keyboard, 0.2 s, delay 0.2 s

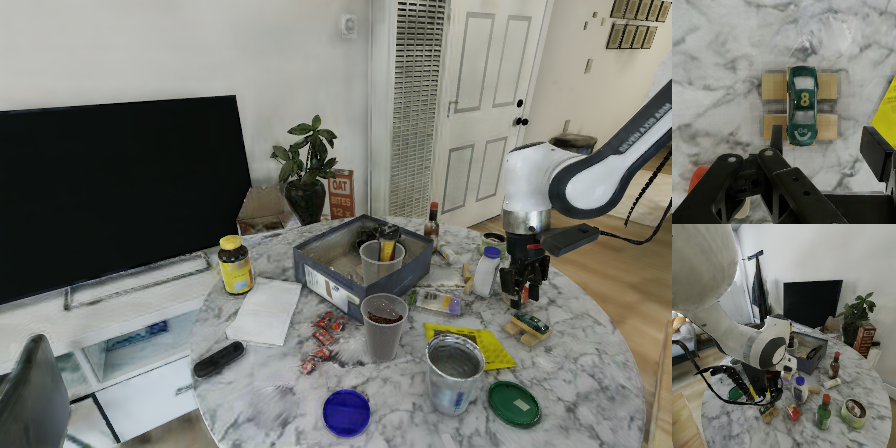R 415 493 581, 9 97 -22, -88 -3 -48, 60. Camera 579, -1 44 90, 100 3 0

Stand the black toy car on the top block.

> a1 r8 w2
